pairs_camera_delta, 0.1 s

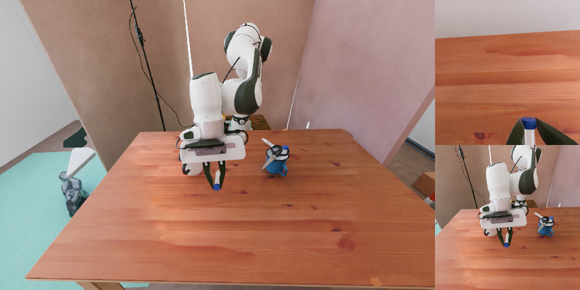R -2 137 555, 10 96 27, -99 8 8, 21. Camera 490, -4 -83 -55

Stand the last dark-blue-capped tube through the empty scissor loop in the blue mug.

position x=+21 y=-27 z=+6 rotation rx=-7.6 ry=-1.2 rz=-5.0 grip=-21
